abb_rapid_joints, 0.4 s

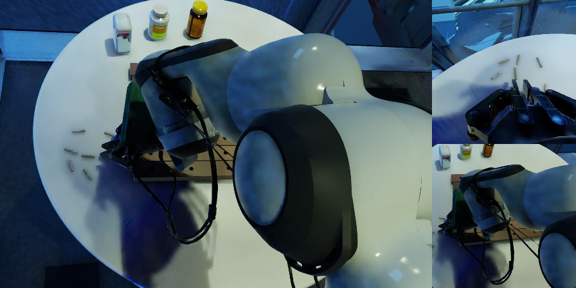R joints -7 34 20 -124 70 144 43, 531 235 40, 5 69 -72, 100 -7 0, 18. Camera 105 192 850, 48 -22 -85, -6 -98 21
MoveAbsJ [-6.7,33.6,20.0,-123.6,69.6,144.3,42.7], vmax, fine, tool0;
g_MoveTo 17.9;

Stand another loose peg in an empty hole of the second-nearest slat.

MoveAbsJ [-7.3,34.9,20.4,-122.9,69.9,143.8,41.4], vmax, fine, tool0;
